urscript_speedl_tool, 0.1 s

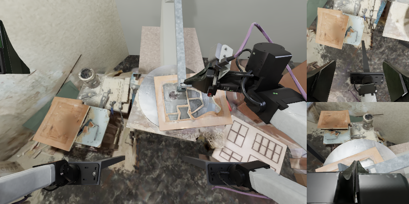R 113 417 211, -92 25 29, 30 0 95, 0. L -356 291 184, -1 88 48, 100 2 -2, 87. Camera 611, 0 95 32, 100 0 0

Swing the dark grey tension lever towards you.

speedl(in_tool([-0.091, -0.126, -0.017, 0.01, 0.07, -0.06]), a=5) # right
rq_move(255) # right
speedl(in_tool([0.000, 0.000, 0.000, 0.00, 0.00, 0.00]), a=5) # left
rq_move(0) # left
